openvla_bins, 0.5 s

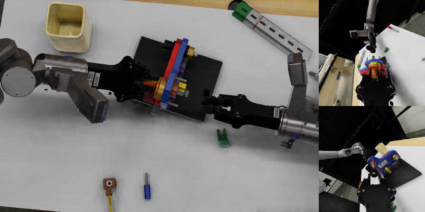R 101 -3 987, -97 -21 13, 22 -49 84, 28. L -16 -47 988, 91 9 40, -27 87 41, 18. Camera 1087, 0 -20 -98

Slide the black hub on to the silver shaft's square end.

118 124 128 122 118 139 0 128 128 128 128 128 128 0
